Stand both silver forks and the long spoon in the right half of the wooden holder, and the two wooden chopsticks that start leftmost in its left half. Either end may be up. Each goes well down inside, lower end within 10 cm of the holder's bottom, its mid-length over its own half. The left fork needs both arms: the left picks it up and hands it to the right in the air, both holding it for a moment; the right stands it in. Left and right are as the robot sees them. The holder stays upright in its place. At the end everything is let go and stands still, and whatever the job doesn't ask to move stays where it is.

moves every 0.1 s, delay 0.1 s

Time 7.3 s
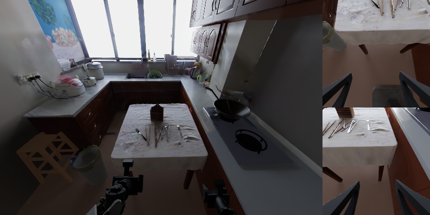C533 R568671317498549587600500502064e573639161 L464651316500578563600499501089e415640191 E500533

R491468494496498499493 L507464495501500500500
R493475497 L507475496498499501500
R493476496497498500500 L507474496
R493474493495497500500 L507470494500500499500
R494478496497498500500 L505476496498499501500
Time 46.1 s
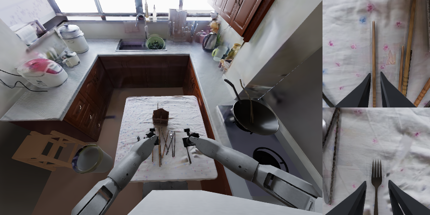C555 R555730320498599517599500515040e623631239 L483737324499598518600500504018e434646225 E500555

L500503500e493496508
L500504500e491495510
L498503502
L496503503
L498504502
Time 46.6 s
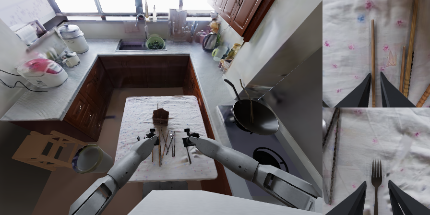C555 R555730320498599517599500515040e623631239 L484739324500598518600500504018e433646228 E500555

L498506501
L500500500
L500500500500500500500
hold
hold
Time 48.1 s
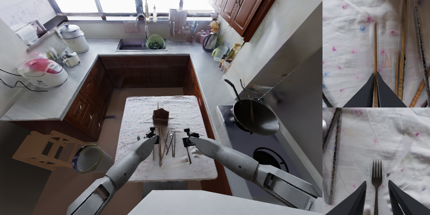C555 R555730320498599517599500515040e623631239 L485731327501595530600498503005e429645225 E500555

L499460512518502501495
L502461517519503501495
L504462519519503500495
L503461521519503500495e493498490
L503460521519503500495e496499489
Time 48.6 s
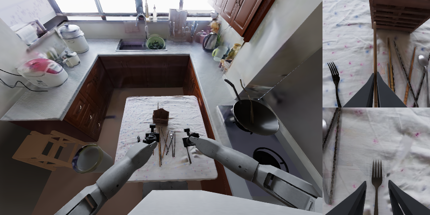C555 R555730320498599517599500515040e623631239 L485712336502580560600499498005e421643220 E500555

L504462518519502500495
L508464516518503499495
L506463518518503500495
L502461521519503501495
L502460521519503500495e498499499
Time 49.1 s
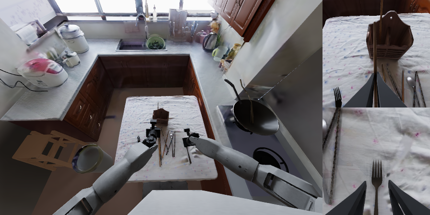C555 R555730320498599517599500515040e623631239 L488695345506556583600500493005e418642218 E500555

L501473515512501500495e501501499
L500489504503499500495
L503498498
L502499498
L501497499
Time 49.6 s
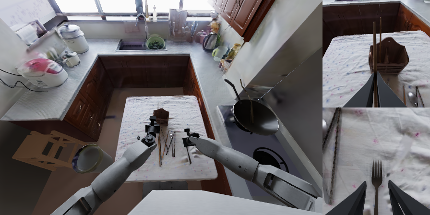C555 R555730320498599517599500515040e623631239 L488688350507546588600501492005e418641219 E500555

L501497499
L501498499
hold
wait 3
R500503498500501500500 L502490510505501499495
R500507496500502500500 L504482521510502499495
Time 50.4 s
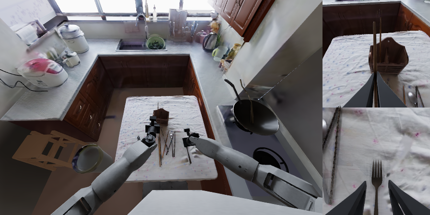C555 R556730320498598517599500514040e623631239 L488687350507545589600500492005e418642220 E500555

R501509495 L506476529513502498495
R500510494 L504473534514502498495
R499509495500501501500 L504473533514502499495
R499508498e500498505 L503474532514502499495
R500508499e500497506 L504475532514502499495
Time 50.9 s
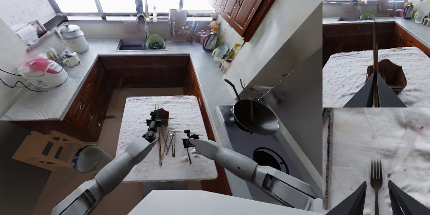C555 R556735318498598517599500512040e623631239 L491676364512523597599500488005e421642226 E500555

R501506501 L506476530513502499495e515502517
R502502507 L506478532514502498495e518502519
R500503504 L507479534516502497495
R498503501 L503486529512501499495
R498502501 L501506515507501500495
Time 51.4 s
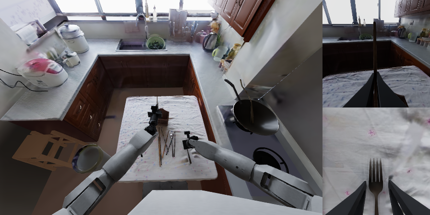C555 R556738318497599517599501512040e622631240 L493668379515500599599500485005e427643234 E500555

R500502501 L501524503503501500495
R500502501 L501533498
R500502501501500499460 L501537494
R500502500501500499460 L500533495
R505502501500500498476e502496506 L499529497e517504498
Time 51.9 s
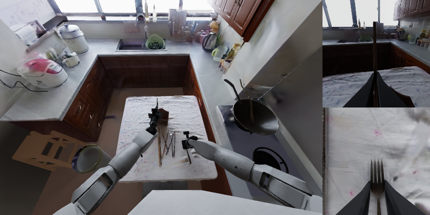C555 R554738318496599517599501512021e621631240 L493681379515496599599500485005e433644237 E500555

R504502501500500499479e503495506 L499528497e517503499
R505501502501500499479 L500528496
R505501501501501499479 L500526497
R504501501 L500523497
R504496501 L500513499
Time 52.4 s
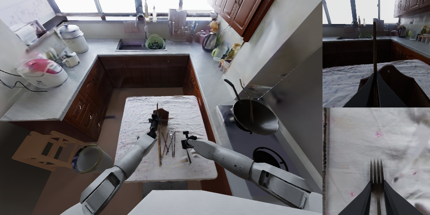C555 R554738318496599517599501513021e622631241 L492695376515497599599500485005e439645237 E500555

R504491501502501500490 L501508500
R504484501504500500490 L501502501501501501514
R502479501505500500490 L501500501501501501513
R499477502505500501490 L500498501501500500510
R496478504506500501490 L500497502
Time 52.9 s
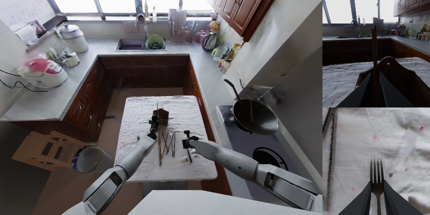C555 R554731319496597523599501512021e625629240 L493698376515497599599500485016e440646237 E500555

R493479506507499501490 L499495492497500501507
R491480507508499501490 L497492482493500501507
R489479509509499501490 L492490471489500501500
R487480510509500501490 L485500462485498502500
R491486507506500501490 L485502472489498501500e481498470
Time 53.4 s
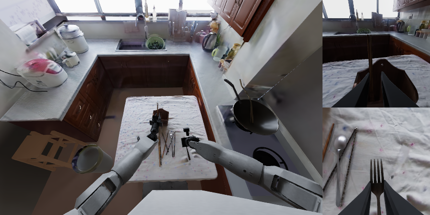C555 R550722323495593537599501512021e628628238 L493694367515511598599499485022e434646229 E500555

R490486507507499501490e498503493 L485506476489497500500e488498473
R488482510509499501490e497504492 L484511472484495499500
R483479509510500502490 L484508469483495498500
R479479507510499503490 L481510469483495498500
R480478509510499503490 L476516469482493499500
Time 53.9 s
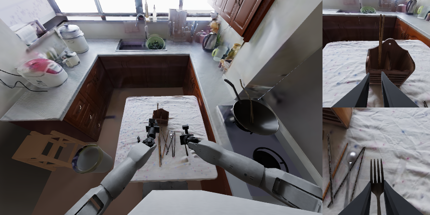C555 R545713329493586551599500513021e627629236 L485699354508537593600494493022e427645216 E500555

R483478511510499502490 L478516468482493499500
R484478512510499501490e492506494 L482513469483494499500
R482478511510499502490e490507493 L482511470483494499500
R480479508510500503490 L482512470483494499500
R481481506510499502490 L480513470483494499500e504499479
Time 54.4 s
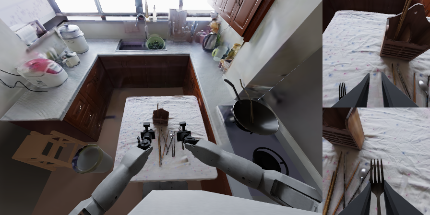C555 R537703335490575566599501514021e624631235 L475707339499564576599493508022e424644207 E500555

R482479510510499501490 L480513469482494498500e507500479
R483477512510499502490e488507495 L482514468482493498500
R482476513511499502490e487509493 L487513468483494498500
R482476511511500503490 L486513469483494498500
R480481506509499502490 L483513469482494498500e518503485
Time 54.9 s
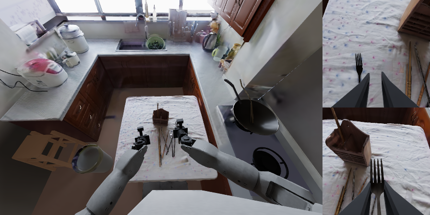C555 R530692341488560579599500515021e620634234 L465714323493586551598495521022e426644199 E500555

R482479509509499502490 L482512471483494498500e521503487
R489485507506500501490e488507493 L494507482490496498500
R490485508506500501490e487508491 L500512485491498498500
R488486506506500502490 L496517487489498498500
R485491501505499502490 L492518487489497498500
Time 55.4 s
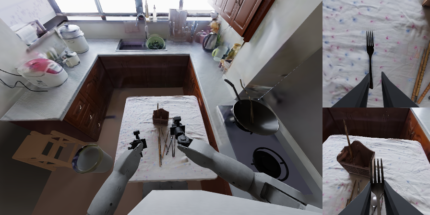C555 R524684345487550586599500515021e615637233 L460721313494595530596498527022e432645196 E500555

R492493502504499501490 L493509495495498500500
R499496502e492505491 L498506500497499499500
Re492505488 L499509502497499499500
R501502498 L499511501497500499500e495499511
R495504494 L499508501497500499500e491498510
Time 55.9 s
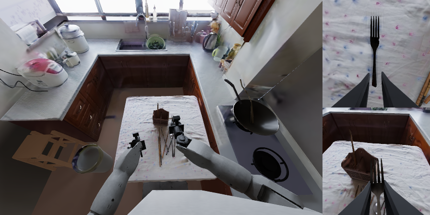C555 R523682346486546588599501516021e613639230 L459727311495597522595498530022e434646198 E500555

R498500498 L497506502
R501498501e493504492 L495506502498499501500
R501497502e492504490 L497506501497499500500
R499499498 L498506501e492498509
R496503495 L500503502e489497508
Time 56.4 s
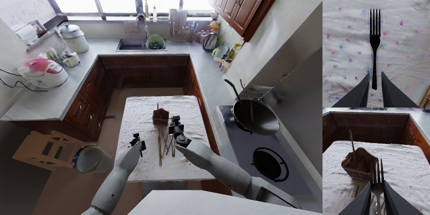C555 R522682346485546588599501516021e611640228 L459730311496598517595498530022e433646201 E500555

L496500502
R502497503 L493499502
R501497502 L495499501
R500498501 L497499501
L497499501
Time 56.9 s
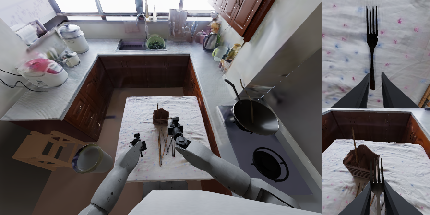C555 R522683345485547587599501516021e611640227 L459731311496598517596499529022e431646202 E500555

Re496501497 L497499501
Re497501497 L498499501
hold
R499500498
hold
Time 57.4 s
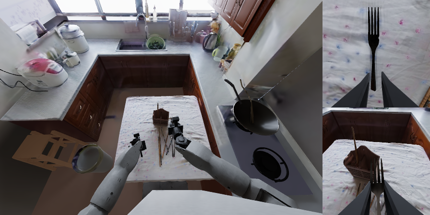C555 R522683346485546587599501517021e610641227 L459731311496598517596499530022e431646202 E500555

hold
hold
hold
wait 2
R496492512504501501490 L499502500499501500500
R493485523509502502490 L497505501
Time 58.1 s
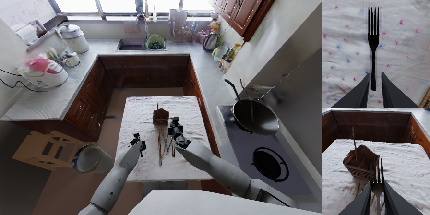C555 R522683346486545588599501516021e608641228 L458731311495598517595499530022e430646203 E500555

R489480531513502503490 L496507502
R487476534514502504490e475506511 L497507502e488496508
R488477534513502503490e473506510 L499507501500502500500e486495509
R491486519507502502490 L497503501
R489490516507500502490 L496502502
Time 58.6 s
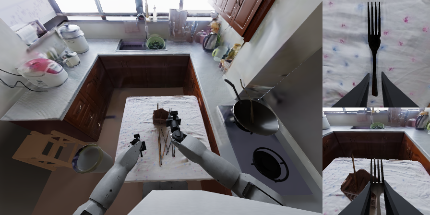C555 R518674361488526596599502512021e599643233 L457735311496599516596500528022e427645206 E500555

R490483525511501503490 L500503501
R491480533513502503490 L501505500
R493482524509502502490 L501502500e491496506
R490484524510501503490e476501511 L502502500e490496506
R489487529513502503490e469501515 L499502501
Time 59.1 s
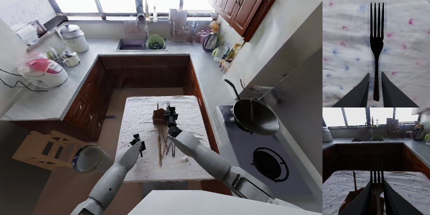C555 R514666373489507599599505511021e591644239 L458737311496599516596499527022e426645207 E500555

R489495527511503503490 L496502502
R488510513506500502490 L500501501
R492522504503500501490 L501501500
R497529499 L501501500e493497505
R497534495 L501500500500500499477e492496505
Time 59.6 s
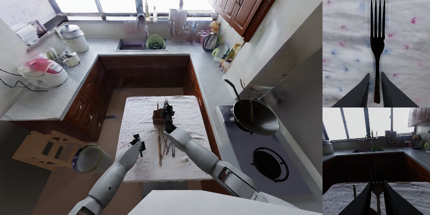C555 R510673380492497600599507509021e580645244 L457738312495598517596500529022e424644209 E500555

R497534495 L499499501500500500477
R498531496 L499498501500500500490
R495528495 L501498500500500499493
R495528495 L501499500500500499493
R496525496e480500499 L500499500500500500493
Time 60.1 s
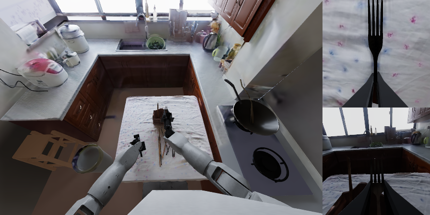C555 R510690377492497600599507508021e574645243 L457738311496599517596500528007e422643210 E500555

R497521498e481500500 Le493496504
R497513498 L501489500501500500493e489495500
R495508498 L498479502504500501493
R498502500501499500514 L500470503508503501493
R499500501501499500511 L501468500510507501493
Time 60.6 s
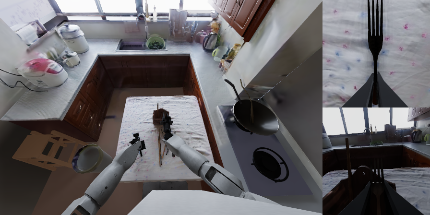C555 R510697376492496600599507508022e568646243 L457731314495597523596498527007e417641209 E500555

R499500501500500500510 L498473497510509501493
L499477496510511500493
R502497490496500499500 L500480498510511500493
R503495480492499498500 L499481499510511500493
R505493468488499499500 L498482500510511500493
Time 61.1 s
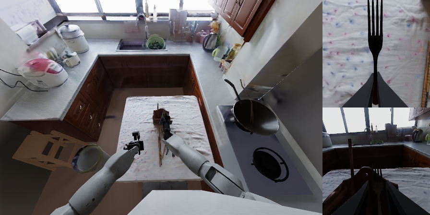C555 R507694374490500599599506510031e571646240 L457719315501591541599495509007e405635203 E500555

R511502461483500498500 L498483499510511500493e478483493
R510503472489500499500 L498489499506507500493e488490494
R509505478489500499500e513502476 L500490496505507499493
R510510478483501498500e511501477 L503486499508509499493
R507507473481501499500 L500480501510511500493
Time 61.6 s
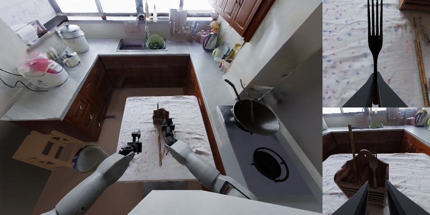C555 R513697360492528596600505507031e582648228 L458713315511584553599493491007e396628201 E500555

R505513469481500499500 L497482500510511500493
R510516470481500498500 L499482500510511499493
R514516473481501498500 L500483498510511499493
R513513474481501498500 L500483498509512500493
R509511474481501498500 L500483498509512500493
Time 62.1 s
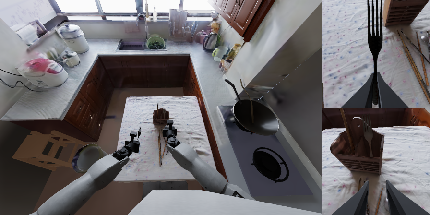C555 R517706346494560580600504505031e585649219 L457704316523573564596496471007e386619202 E500555

R507512473481500498488e492501484 L500482500510511499493
R507513473481500499488e488502483 L499481500510511499493
R505514470480501499493 L500490497505507500493
R501514469480501499500 L500497497
R503513473481501499500 L502500498
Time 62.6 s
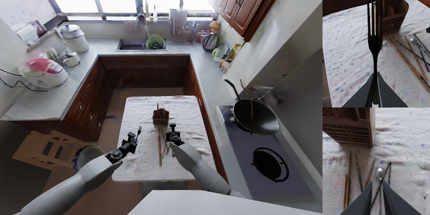C555 R523714331498585553600500503018e582649214 L456697317533565569590501457007e379613203 E500555

R506512475482501499500 L503500497
R504516478483501499500 L503500497
R502519482485501499500e480501499 L502500498
R500517486488500500500 L502499499
R498514492492500501500
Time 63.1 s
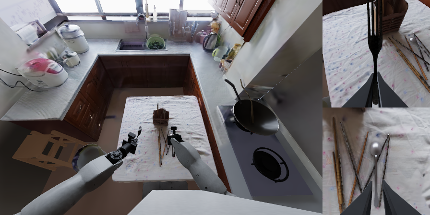C555 R526722322501596527600499502018e575650213 L456697317533565569590500457007e379613203 E500555

R498512497494500500500
R500511500496500499500
R499506504498501500500
R499504503498501501500
R498505502498500501500e504498510
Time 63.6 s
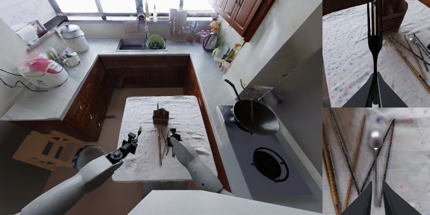C555 R526728320501598520600499501018e572650215 L456697317533565569590500457007e379613203 E500555

R499506500497500500500e506498511
R501505502
R505503504
R504501502
hold
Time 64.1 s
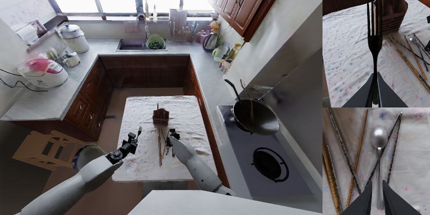C555 R524731320500599517600500501018e573650218 L456697316533565569590500457007e379613203 E500555

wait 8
R500502502
R501505502
R501506502499501500500
R502506502
R501506502e507498509
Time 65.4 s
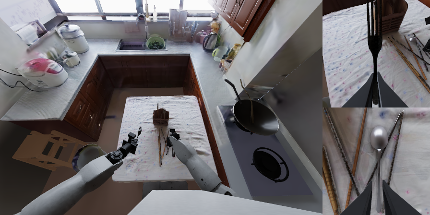C555 R525733320500599516600500501018e573650220 L456697316533565569590500457007e379613203 E500555

R501505503e509497510
R502505503
R505506503
R503506500
R500504499
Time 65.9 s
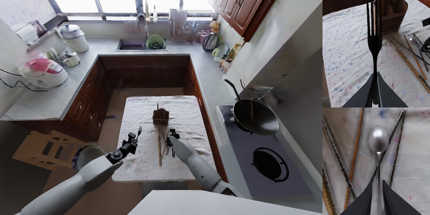C555 R524736321500599516600500500018e575650223 L456697316533565569590500457007e379613203 E500555

R501504500e507498507
R501504501e509497508
R503503502
R500500500
R500500500
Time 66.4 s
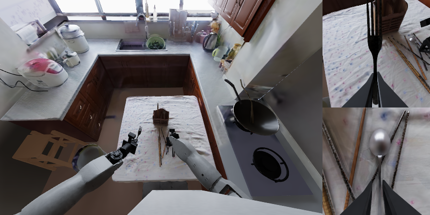C555 R524737323500598518600500501018e577649225 L456697316533565569590500457007e379613203 E500555

hold
hold
hold
R500500498
R500499498500500500481
R500499499500500501481e505500501
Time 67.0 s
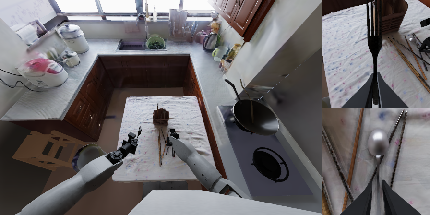C555 R525737323500598517600500501006e577649225 L456697316533565569590500457007e379613203 E500555

R500499500500500500495
hold
hold
hold
R500487501505500500496
R500476501509500500496
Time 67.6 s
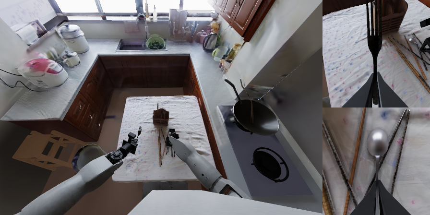C555 R524736323500598519600500500004e579649224 L456697316533565569590500457007e379613203 E500555

R498464506515500501496
R497458511518500500496
R495454519520500500496
R492453525520501500496
R491453529520501500496e495501492
